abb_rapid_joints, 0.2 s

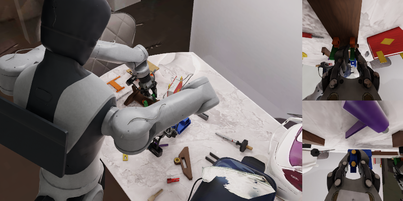R joints 11 -64 -58 -113 -86 -36 61, 393 -207 41, 61 -17 -77, 25 97 -2, 19. L joints 2 -88 24 -45 -142 46 17, 515 -29 72, 5 -35 -93, 96 -25 14, 13. Camera -613 -669 1398, 60 35 -72, 50 -87 0
T_ROB_R: MoveAbsJ [11.2,-64.0,-58.2,-113.2,-86.3,-35.8,60.7], vmax, fine, tool0;
T_ROB_R: g_MoveTo 19.4;
T_ROB_L: MoveAbsJ [1.9,-88.5,24.4,-44.5,-141.6,46.0,16.6], vmax, fine, tool0;
T_ROB_L: g_MoveTo 13.1;

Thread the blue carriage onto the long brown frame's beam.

T_ROB_R: MoveAbsJ [11.4,-64.6,-58.5,-113.2,-85.9,-35.5,60.8], vmax, fine, tool0;
T_ROB_R: g_MoveTo 0.0;
T_ROB_L: MoveAbsJ [1.8,-88.5,24.4,-44.5,-141.6,46.0,16.5], vmax, fine, tool0;
T_ROB_L: g_MoveTo 0.0;
